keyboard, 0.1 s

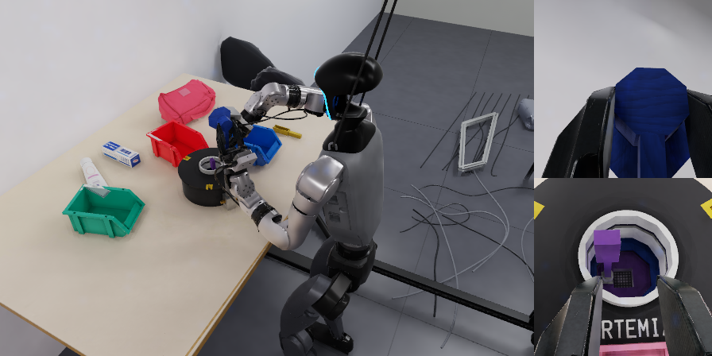R -127 742 1041, -66 66 -36, -50 -4 86, 26. L -100 594 925, -24 -89 39, 84 1 54, 32. Camera 881, 0 64 77, 100 0 0

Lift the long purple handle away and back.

R> d2 r4 w5 e1 L> a2 w3 k2 l1 x32
